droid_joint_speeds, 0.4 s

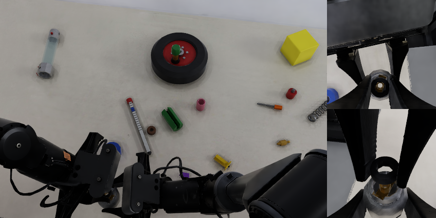R joints 48 114 -34 -55 -55 9, 157 66 63, -8 88 -46, 99 13 6, 44. L joints -38 78 -37 -34 40 84, 154 68 123, 0 -46 -89, -99 13 -7, 20. Camera 10 -61 722, 48 7 -87, 14 -99 0

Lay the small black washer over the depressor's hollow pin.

[0.00, 0.00, 0.00, 0.00, 0.00, 0.00, 1.00, 0.00, -0.01, -0.01, 0.01, 0.01, -0.01, 1.00]
